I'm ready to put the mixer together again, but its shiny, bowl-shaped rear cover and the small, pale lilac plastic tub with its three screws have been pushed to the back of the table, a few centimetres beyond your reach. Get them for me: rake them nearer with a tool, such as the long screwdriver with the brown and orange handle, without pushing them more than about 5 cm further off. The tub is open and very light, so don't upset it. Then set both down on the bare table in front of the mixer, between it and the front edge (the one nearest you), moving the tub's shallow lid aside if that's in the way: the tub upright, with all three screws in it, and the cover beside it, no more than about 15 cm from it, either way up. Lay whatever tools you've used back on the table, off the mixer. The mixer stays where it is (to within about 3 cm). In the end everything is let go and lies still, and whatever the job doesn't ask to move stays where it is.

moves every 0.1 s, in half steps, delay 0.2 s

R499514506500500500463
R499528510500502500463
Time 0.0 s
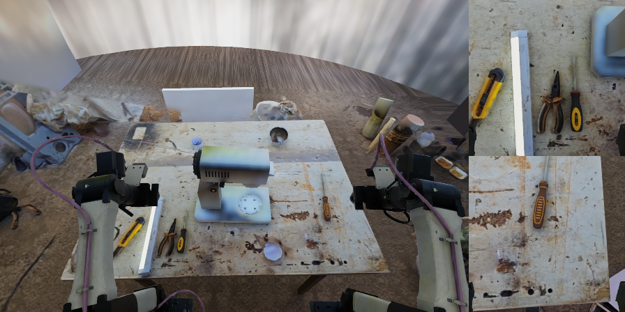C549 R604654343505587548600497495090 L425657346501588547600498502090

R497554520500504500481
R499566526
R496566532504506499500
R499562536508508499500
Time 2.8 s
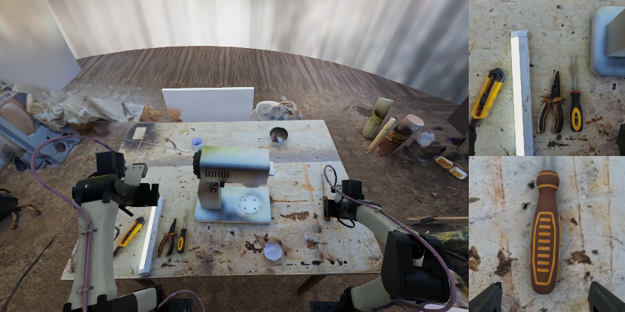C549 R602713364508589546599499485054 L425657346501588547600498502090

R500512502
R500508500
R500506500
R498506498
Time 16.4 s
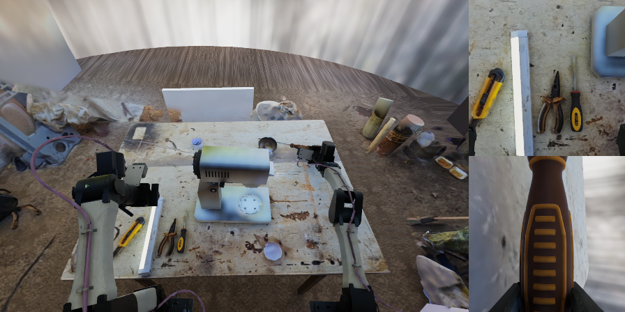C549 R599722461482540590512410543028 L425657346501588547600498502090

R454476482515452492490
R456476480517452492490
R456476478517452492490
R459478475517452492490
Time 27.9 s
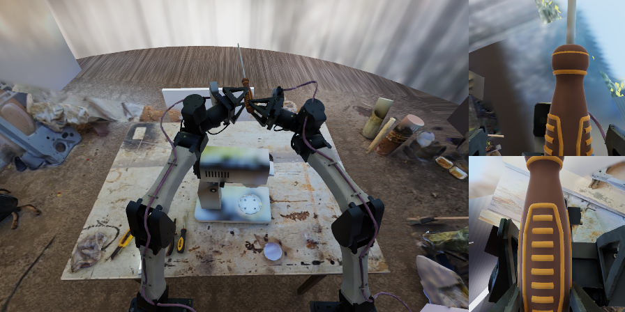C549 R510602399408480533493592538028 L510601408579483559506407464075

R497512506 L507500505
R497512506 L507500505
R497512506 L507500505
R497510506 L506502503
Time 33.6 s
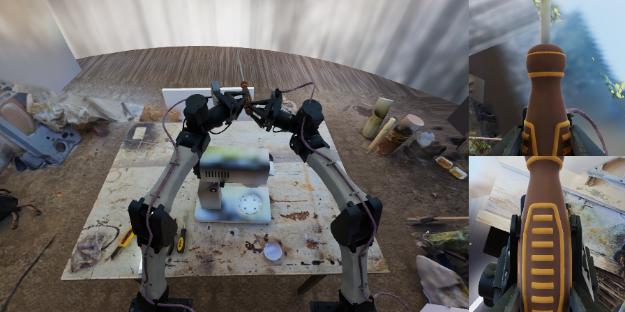C549 R509605400407482533494594535029 L511601409578482560506407463029

R500506502 L501494496508500503490
R500506502 L501494496507502505490
R498506502 L501494496507500505490
R500506502 L501494496508500503490
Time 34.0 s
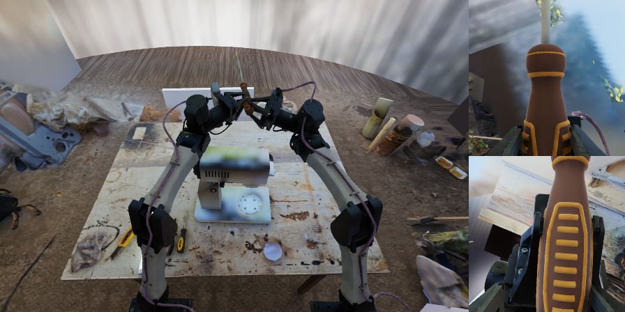C549 R509603399407480532493592537050 L511602410578483561505406467029

R500506502 L500494498506500503490
R507506505 L500494498
R513506506 L500494498
R535508509 L500494498
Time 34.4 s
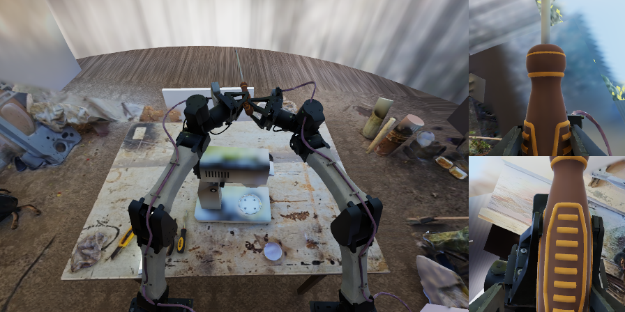C549 R509603399407480532493592538050 L511602410578483561507407465029

R559510512 L500494498
R580522522497502496500 L489500505504500502490
R596534537495508491500 L475506509503498506490
R588538535491508489500 L468504512507496507490
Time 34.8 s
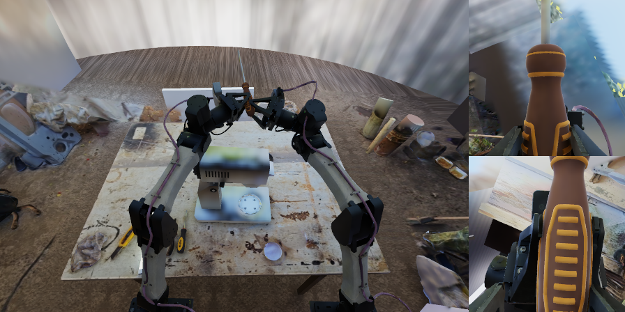C549 R512604399406480529493592540051 L513602408579484559508407464029

R562568534488506480500 L447508521513492512490
R539604539481504471500 L435510522518492518490
R528630548476504467500 L427510521522494521490
R527646556473506462500 L423506520525494525490
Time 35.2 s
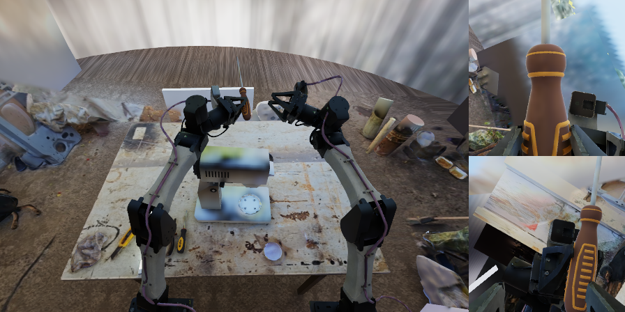C549 R528600403409479535499586550051 L509609411579492560515407467029

R532652563471510460500 L423506520526494530490
R521638553468506470500 L448490510525496521490
R506636547462502479500 L476476501523498511490
R506654551458502479500 L475474503523498511490
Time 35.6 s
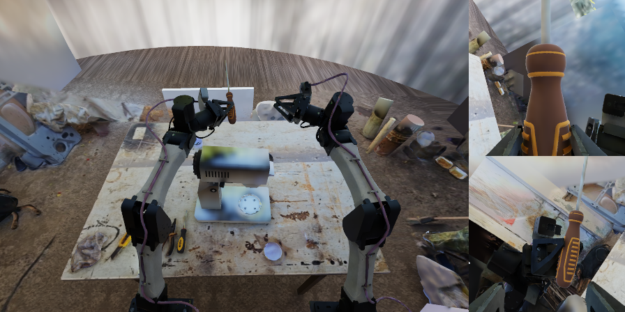C549 R533605406409489539514581556051 L496617416577502563530411466029

R504644549458502483500 L482468502521500507490
R515658556461506475500 L460478511524496515490
R514644550460506479500 L464470512523496511490
R521656555463510473500 L445480523524492519490
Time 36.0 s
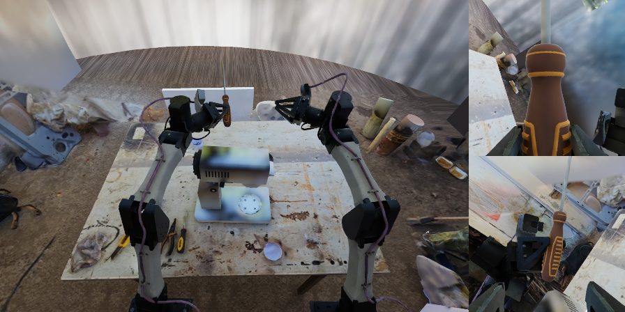C549 R534611409409496542522579556051 L493620417577507564538415464029

R516644546460508479500 L459476519523494513490
R516648546461510477500 L463484519520494515490
R522662551461512471500 L455494524521492523490
R516652544463510477500 L463488521520494517490
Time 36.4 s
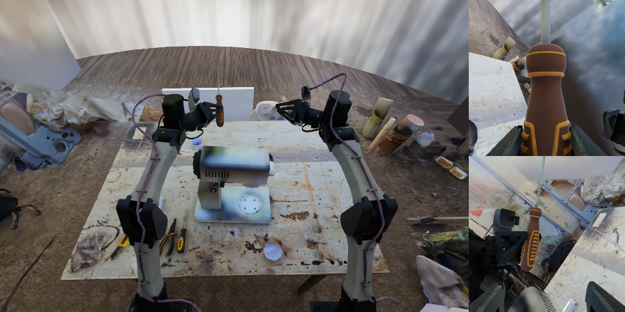C549 R537616412411503545532576557051 L487622419574511566546420462029

R513642538460508483500 L469480518519494510490
R519658539459510477500 L459486523520492517490
R514650536460508481500 L469480522521492513490
R512640532460506485500 L473474521519492508490
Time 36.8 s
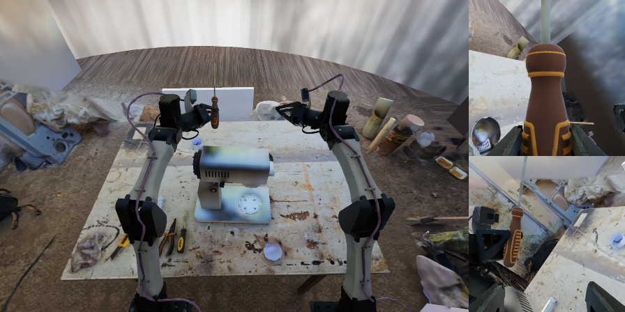C549 R538621416414510550541571557051 L482625421572517567554426461029

R513640528457506486500 L471476521517492508490
R520654535461512477500 L456486529520488519490
R518648533462510479500 L458480527520490515490
R523666537463514473500 L443492535521486523490
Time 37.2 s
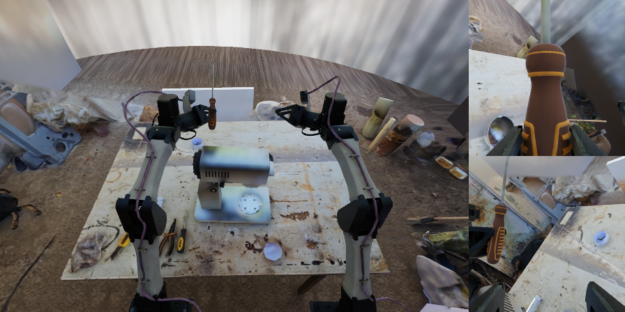C549 R540626418417515553548568556051 L479627422570521569560430461029

R519654529460510479500 L456488529518488516490
R513640522460508485500 L471480522517490512490
R512636518461506487500 L475478519517492510490
R517654524465510477500 L460484527520488519490
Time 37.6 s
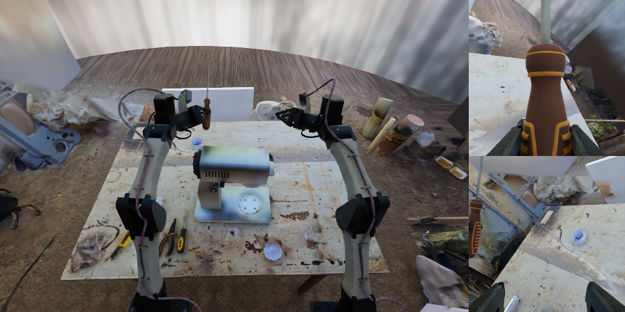C549 R542632422422522558557562553051 L473631425564526572568438462029

R515648522462508479500 L462480527520490515490
R512646518460506485500 L466478526519490510490
R513664522460510479500 L456486531518488516490
R510652513460508483500 L464480528518490514490
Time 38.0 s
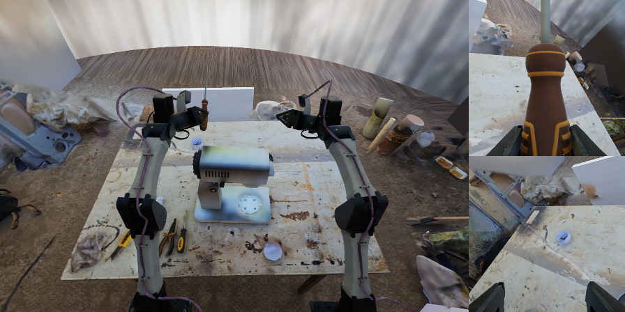C549 R544636425426526562564556552051 L470633426561530574574444462029

R509646509459506487500 L471474524519492510490
R509646507457504486500 L471476521517492508490
R512670516460510479500 L458484529520488519490
R508664513460508481500 L462482529520488515490
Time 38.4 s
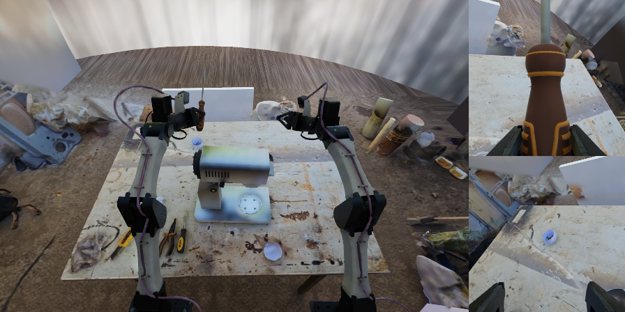C549 R545639427430529566569551551051 L467635428557534575578450463029

R507656509460506485500 L468478528519490510490
R509662511462508479500 L458486531518486516490
R507654507462506483500 L464484530518488514490
R501652504459504487500 L468478526517490510490
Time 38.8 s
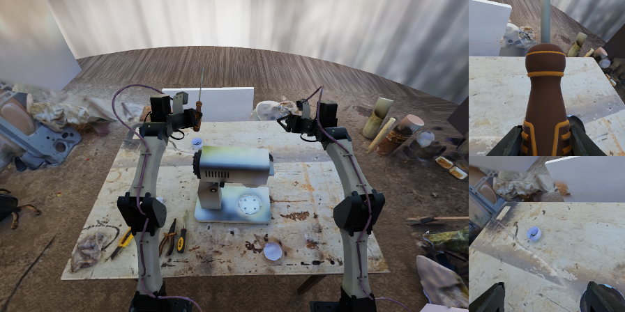C549 R548644430436534569575546547051 L463637430552536577583457464029

R498648498457502492500 L477470521518492504490
R498652500457504490500 L475468523519492507490
R497646496459502491500 L479466520518494504490
R499670504460506481500 L462478529520488515490
